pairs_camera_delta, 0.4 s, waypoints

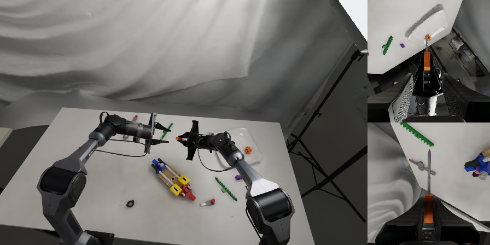R -11 73 855, -69 -1 73, -16 98 -14, 10. L -74 56 819, 87 21 46, 16 -98 13, 41. Camera 919, 3 -64 -77

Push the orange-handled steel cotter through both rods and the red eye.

R: position x=+0 y=+0 z=-1 rotation rx=+0.0 ry=+0.0 rz=-0.3 grip=-10 | L: position x=+22 y=+5 z=+12 rotation rx=-0.1 ry=+0.1 rz=+0.0 grip=-12
